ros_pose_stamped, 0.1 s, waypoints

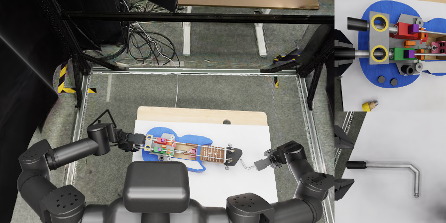R 290 -593 66, 6 -13 -99, 91 42 0, 54. L 330 133 117, -5 -41 -91, -99 11 0, 20. Camera 59 -16 1364, 36 -1 -93, 3 -100 2
right_pose: {position: {x: 0.2899, y: -0.5932, z: 0.0657}, orientation: {x: 0.539, y: 0.840, z: -0.038, w: 0.058}}
right_gripper: {position: 0.0535}
left_pose: {position: {x: 0.3303, y: 0.1326, z: 0.1167}, orientation: {x: 0.651, y: -0.729, z: 0.141, w: 0.159}}
left_gripper: {position: 0.0205}

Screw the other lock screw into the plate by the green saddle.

right_pose: {position: {x: 0.2898, y: -0.5929, z: 0.0658}, orientation: {x: 0.537, y: 0.841, z: -0.036, w: 0.058}}
right_gripper: {position: 0.0538}
left_pose: {position: {x: 0.3302, y: 0.1311, z: 0.1159}, orientation: {x: 0.654, y: -0.727, z: 0.138, w: 0.157}}
left_gripper: {position: 0.0000}
